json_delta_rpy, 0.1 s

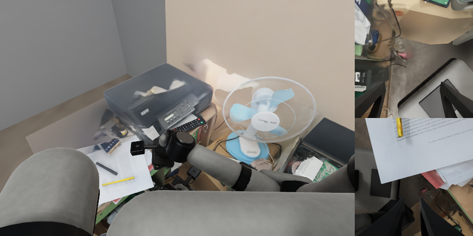R 368 125 180, -8 32 -94, 99 11 -5, 19. L 344 5 8, 39 -31 -87, -64 -77 -1, 66. Base. Camera 58 59 769, 68 -1 -73, 1 -100 2

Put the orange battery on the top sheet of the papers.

{"right": {"position": {"x": 2.2, "y": -11.8, "z": 4.1}, "rotation": {"roll": 0.9, "pitch": -0.9, "yaw": -0.5}}, "left": {"grip": 0.74}}
